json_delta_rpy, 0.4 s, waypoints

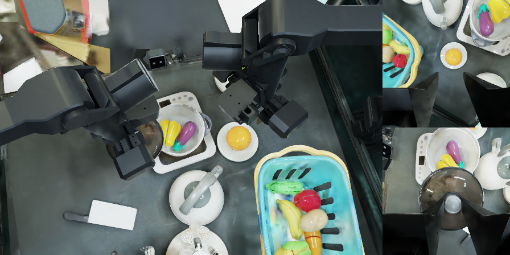R -95 -83 156, -3 22 -98, 98 19 1, 23. L -70 156 175, 18 -3 -98, -90 -41 -15, 39. Camera 119 -29 781, -30 9 -95, 27 96 1

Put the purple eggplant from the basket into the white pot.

{"right": {"position": {"x": 3.0, "y": 17.2, "z": -2.1}, "rotation": {"roll": 0.4, "pitch": -0.1, "yaw": 1.7}, "grip": 0.19}, "left": {"position": {"x": 5.3, "y": 21.4, "z": 8.1}, "rotation": {"roll": 0.0, "pitch": 0.0, "yaw": -0.3}}}
